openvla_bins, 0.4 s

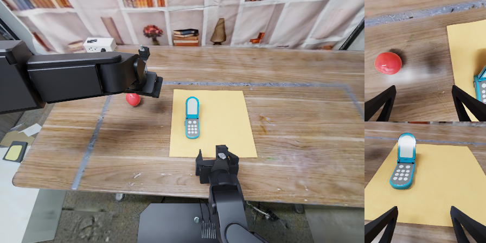R 97 98 517, -4 -55 83, 100 -6 1, 75. L -123 -102 556, 8 20 98, 98 16 -11, 81. Base. Camera 545, -1 -51 -86

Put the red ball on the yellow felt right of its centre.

161 143 108 127 124 122 193 87 131 130 143 131 130 220 128 128 128
